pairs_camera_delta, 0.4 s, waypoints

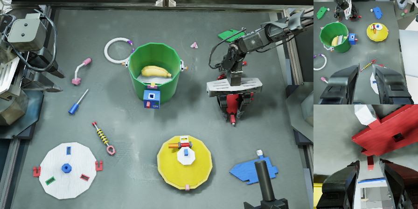R 225 33 895, 6 83 56, 100 -8 2, 32. L -201 -48 614, 64 36 68, -3 90 -44, 25. Camera 836, -1 -44 -90

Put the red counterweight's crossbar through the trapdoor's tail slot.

R: position x=+1 y=+1 z=+0 rotation rx=-0.1 ry=+0.1 rz=+0.0 grip=-32 | L: rotation rx=+0.0 ry=-0.1 rz=-0.1 grip=+1
